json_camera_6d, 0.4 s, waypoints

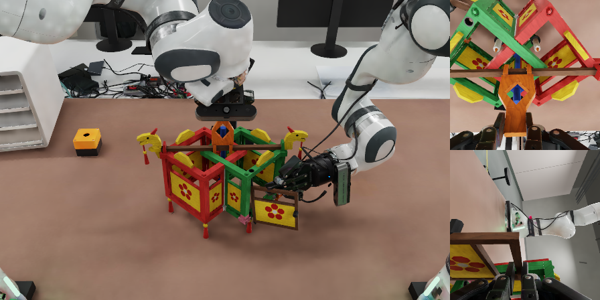R 113 93 966, -91 30 -27, -13 -85 -52, 9. L -5 -90 951, -3 40 91, -100 2 -4, 26. Camera 817, 1 -81 -59
{"right": {"position": [0.113, 0.093, 0.966], "rotation": [0.386, 0.438, -0.812, -0.127, -0.846, -0.517], "gripper": 0.009}, "left": {"position": [-0.005, -0.090, 0.951], "rotation": [0.038, 0.915, -0.402, -0.999, 0.022, -0.044], "gripper": 0.026}}

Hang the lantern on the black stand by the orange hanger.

{"right": {"position": [0.114, 0.090, 0.963], "rotation": [0.382, 0.442, -0.811, -0.130, -0.843, -0.521], "gripper": 0.000}, "left": {"position": [-0.005, -0.090, 0.951], "rotation": [0.039, 0.914, -0.403, -0.999, 0.023, -0.045], "gripper": 0.000}}
